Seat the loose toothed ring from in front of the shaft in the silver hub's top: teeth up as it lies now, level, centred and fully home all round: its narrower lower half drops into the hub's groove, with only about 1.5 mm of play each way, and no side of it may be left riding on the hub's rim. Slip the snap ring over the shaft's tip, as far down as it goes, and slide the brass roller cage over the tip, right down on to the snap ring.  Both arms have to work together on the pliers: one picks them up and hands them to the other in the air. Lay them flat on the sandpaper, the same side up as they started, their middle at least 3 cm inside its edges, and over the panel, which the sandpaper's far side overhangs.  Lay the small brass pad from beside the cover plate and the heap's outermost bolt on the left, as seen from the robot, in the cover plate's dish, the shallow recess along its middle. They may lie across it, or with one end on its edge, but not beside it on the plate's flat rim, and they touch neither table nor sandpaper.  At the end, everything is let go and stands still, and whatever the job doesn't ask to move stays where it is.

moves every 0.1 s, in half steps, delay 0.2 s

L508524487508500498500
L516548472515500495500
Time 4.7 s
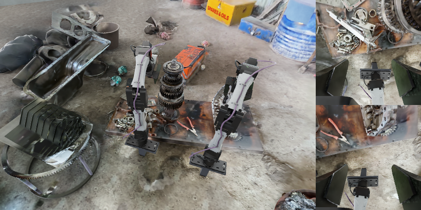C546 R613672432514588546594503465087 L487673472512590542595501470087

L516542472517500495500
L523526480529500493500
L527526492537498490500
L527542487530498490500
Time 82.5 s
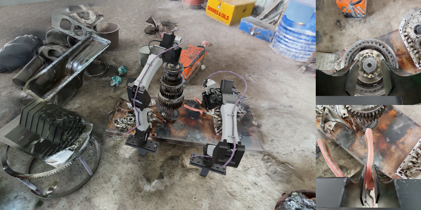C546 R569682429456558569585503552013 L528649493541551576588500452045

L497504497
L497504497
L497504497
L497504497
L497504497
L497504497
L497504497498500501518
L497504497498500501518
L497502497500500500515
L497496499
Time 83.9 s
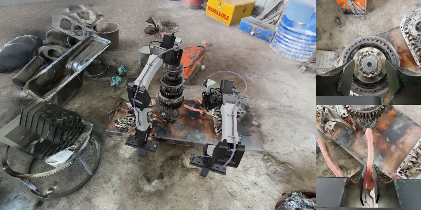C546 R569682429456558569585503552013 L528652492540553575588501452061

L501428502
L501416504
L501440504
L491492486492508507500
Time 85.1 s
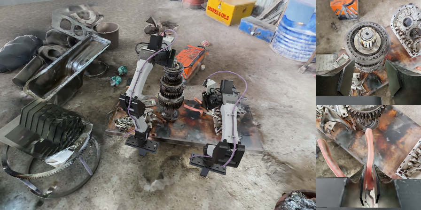C546 R569682429456558569585503552013 L518642475557543570579498438061

L543508457506558498496
L545512444501560504500
L548514434499564504494
L548522428496564508500
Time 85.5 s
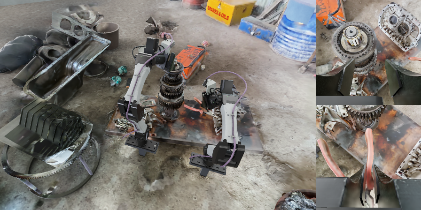C546 R569682429456558569585503552013 L523642470572539558563499422058

L545528425495564506500
L545534423497566505500
L542540422497566503500
L540550422495566504500
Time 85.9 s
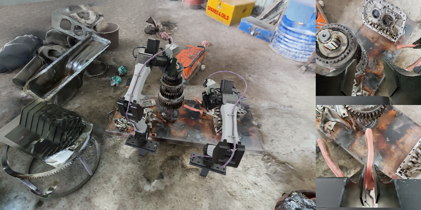C546 R569682429456558569585503552013 L528645460583541537540501409055

L539556418493564504494
L537554419493564504494
L537552419493564504495
L537552419491564505500
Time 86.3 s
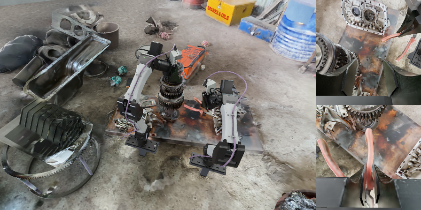C546 R569682429456558569585503552013 L534652449589544510510503401049

L536554421489562506500
L535558424487562506500
L532558423489560506500
L531554425489558506500
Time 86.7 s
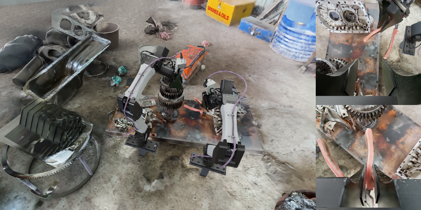C546 R569682429456558569585503552013 L540658439587547486482505402048

L523542440489544504500
L519540454486532502500
L516540464486522502500
L516540465486520502500
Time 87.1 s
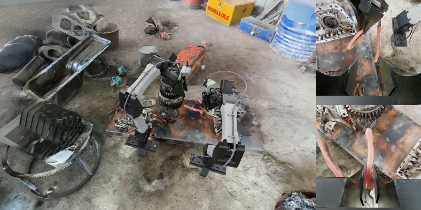C546 R569682429456558569585503552013 L544665432581550470463504407048

L518530471489516497500
L519518479492514494500
L517512482494512494500
L517508480496512493500
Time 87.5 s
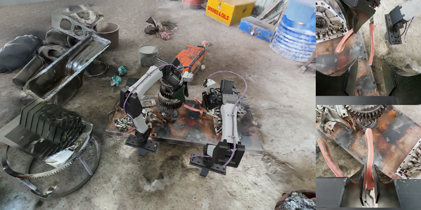C546 R569682429456558569585503552013 L545670429578552464458500409048

L515510481494510494500
L513510481494510495500
L512506484494508495500
L510504486492508496500
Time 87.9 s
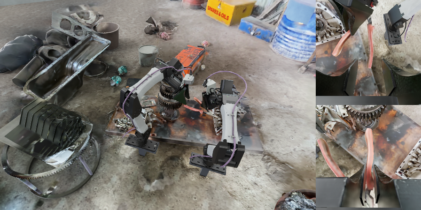C546 R569682429456558569585503552013 L547673428577551462455501411048

L506502487492506496500
L505500490491504497500
L505500488491504497500
L505498488491504497500
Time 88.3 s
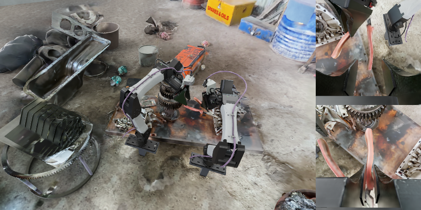C546 R569682429456558569585503552013 L548673428577551462454502411048

L505498488491504497500
L505498488491504499500
L503498491493504498500
L502498493494504500500
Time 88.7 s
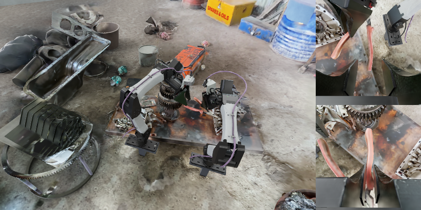C546 R569682429456558569585503552013 L548673427577550460454501411048

hold
hold
L500504500
L500504500
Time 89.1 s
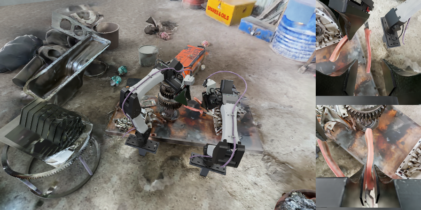C546 R569682429456558569585503552013 L548672426577548458452500412048

hold
hold
hold
hold
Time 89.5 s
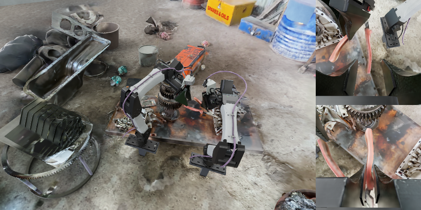C546 R569682429456558569585503552013 L549673426577548458452499412048

hold
hold
hold
hold
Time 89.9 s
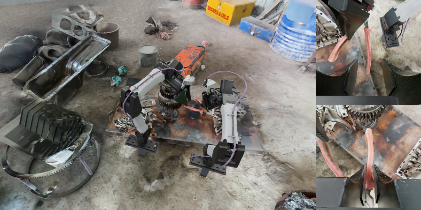C546 R569682429456558569585503552013 L548673426577548458452498412048

hold
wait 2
L506516500502506499500
L510528497502510499500
L513536496502514499500
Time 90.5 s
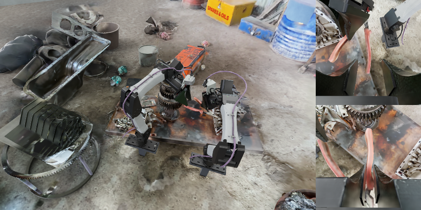C546 R569682429456558569585503552013 L549673426576548457451500413048

L511538494500512500500
L507538496496508501500
L503536497496506501500
L503532497
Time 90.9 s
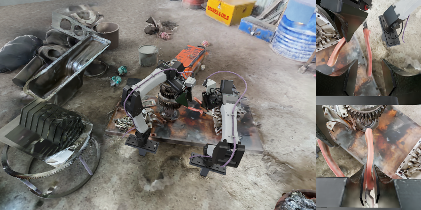C546 R569682429456558569585503552013 L550676425574549454447500415048

L504532499
L504532499
L506526500
L507518502
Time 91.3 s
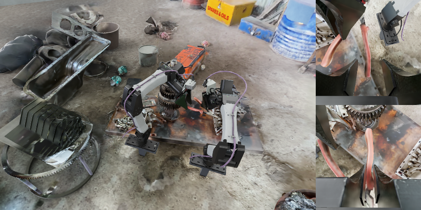C546 R569682429456558569585503552013 L550680425572550452446497416048

L507510502502502493500
L506508500502502493500
L504508499
L504508499
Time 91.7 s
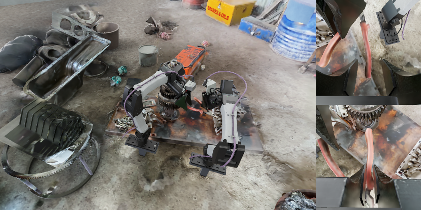C546 R569682429456558569585503552013 L550681425572550452446498416048

L504504499
L504496499
L501494497
L499494498
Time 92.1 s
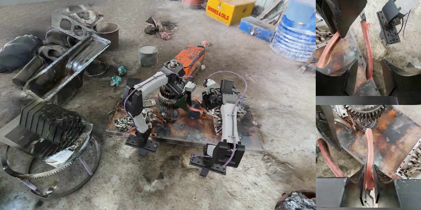C546 R569682429456558569585503552013 L551683425573549452445498416048

L497498497
hold
hold
hold
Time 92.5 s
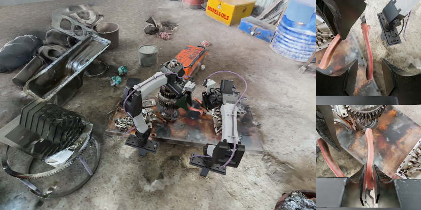C546 R569682429456558569585503552013 L551682425573548452445500416048

hold
L500500500498498501460
L500500500498498501460
L500500500498498501467
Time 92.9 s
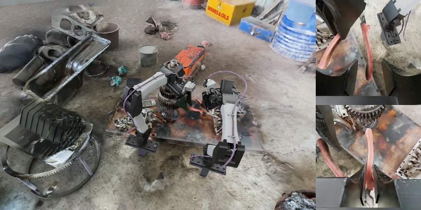C546 R569682429456558569585503552013 L551682425573548452445500416023

L498500501499500503487
L498500501499500503488
L500500500499500503488
hold
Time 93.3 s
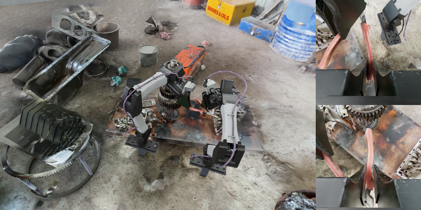C546 R569682429456558569585503552013 L551682425573548452445500416013

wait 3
R500500500500500500529
R500500500500500500529
R500502500500500500524
R499504496 L501496502
R498506494 L503492501
R498506494 L503492501
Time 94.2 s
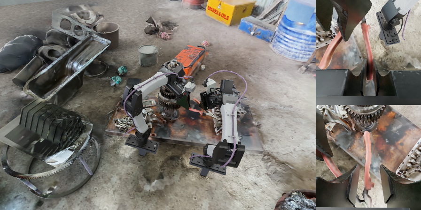C546 R569682430456557570585502552041 L550683425572549451445497416013

R501508496 L503494501
R503484491499500503500 L501496502
R507460483501500504500
R510442474504498505500 L475506514502496499490
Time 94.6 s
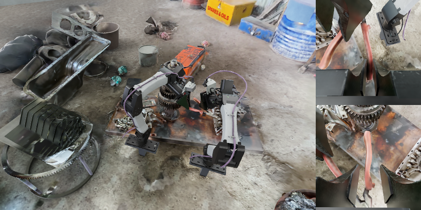C546 R570680430457556571586501551041 L550683425572549452445498416013

R508442466502496508500 L450516527503492501490
R501464464499492509500 L441520527503492501490
R502466453502490512500 L431528514504486507490
R505462444504488513500 L424534493506480513490
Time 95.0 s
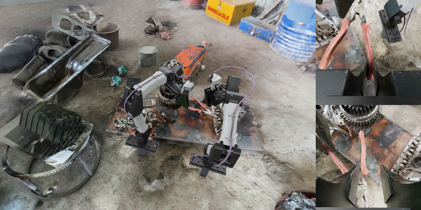C546 R574669427459550577588498548041 L546684430575550456449500414013

R502464447504488513500 L428534485507480515490
R484482463502482512500 L425536488509472520490
R472506477496480514500 L424542493504464526490
R473516488494482513500 L418554494501456531490
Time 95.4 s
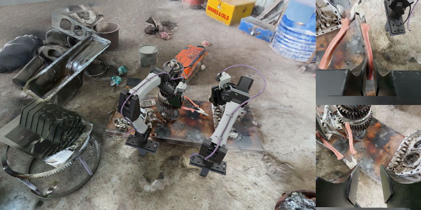C546 R578661421461544581589496545041 L537685429576555466457504410013

R481514493493488511500 L417552497500452534490
R486512496493492511500 L418550499500450534490
R488512495493492511500 L418550499496448535490
R491512497492494509500 L418550501494446535490
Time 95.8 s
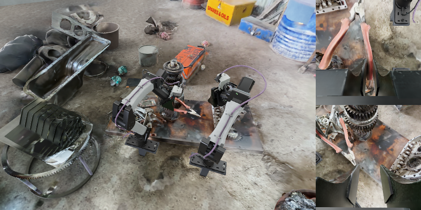C546 R576662420455544578586498551041 L524690428573566486479503402013

R495508497495496506500 L419550503494444535490
R497504497 L418546505492444534490
L418544507492444534490
L420540511490444535490
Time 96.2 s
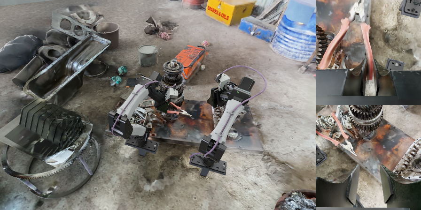C546 R575663419452544576585502553041 L513693428565576503503502400013

L421538510489444533490
L421532515487444531490
L422528519489444531490
L423522522488444529490
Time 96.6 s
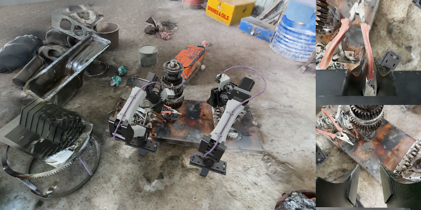C546 R575663419451544576585502553041 L504695429555583514525500403013

L428516525490446528490
L429510533491444526490
L432506538491446524490
L433506547490444522490
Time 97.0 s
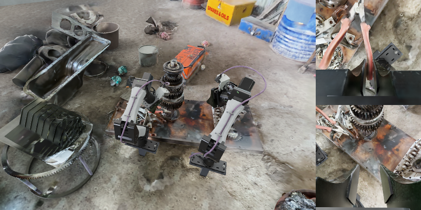C546 R575663419452544576585502553041 L495697432541589521549498413013

L436506550492444519490
L439510559493444517490
L442512569497442516490
L446514587500440515490
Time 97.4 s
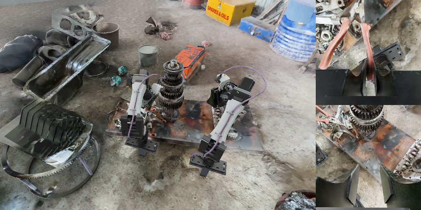C546 R575663419452544576585502553041 L487698437529593522570495429013

L447516599506440513490
L450518606510440512490
L451520610512440511490
L460514591514452510490
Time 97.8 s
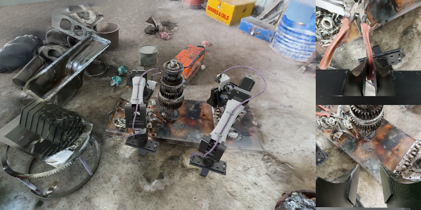C546 R575663419452544576585502553041 L482701448520595523586494450013

L461516594516454510490
L459516597516452510490
L461518594514454510490
L459522601514454510490
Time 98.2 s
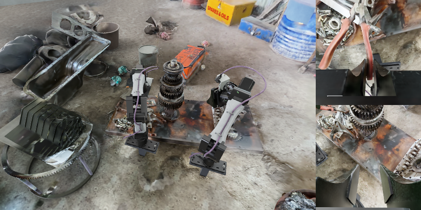C546 R575663419451544575585502553041 L480706460515595527595494470013

L459522603516452512490
L459520603518454511490
L456522606518452511490
L457522608519452513490
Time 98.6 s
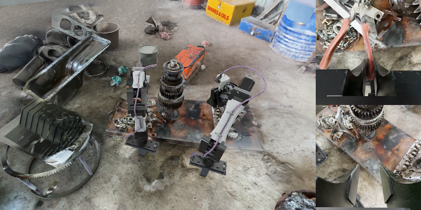C546 R575663419451544575585502553041 L478710470510595529599494485013

L455522611519452513490
L454526611519452513490
L454526611519452513490
L454526611519452513490
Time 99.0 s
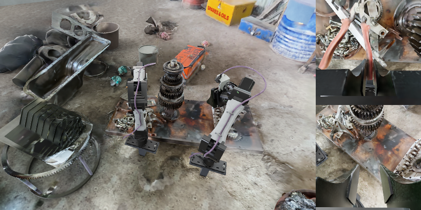C546 R575663419451544575585502553041 L476716484503595532600496505013

L452526612517452515490
L451528610517450515490
L453528609518450517490
L454532605520450517490
